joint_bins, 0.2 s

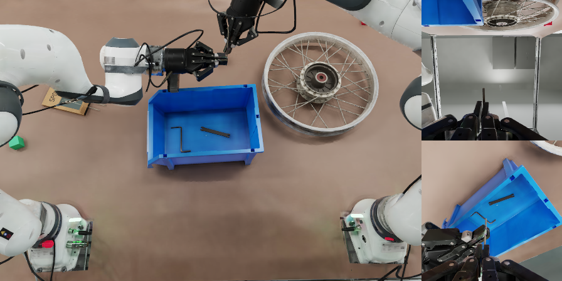R joints 23 23 15 -80 24 95 73, 453 -47 339, -39 32 -86, -63 -77 0, 2. L joints -31 20 -6 -120 -114 116 -35, 449 -33 291, 1 -100 -1, 100 1 -1, 2. Camera -81 4 1065, 33 1 -94, -1 -100 -1

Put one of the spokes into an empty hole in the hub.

128 128 128 129 128 128 128 0 128 129 128 128 128 128 128 5
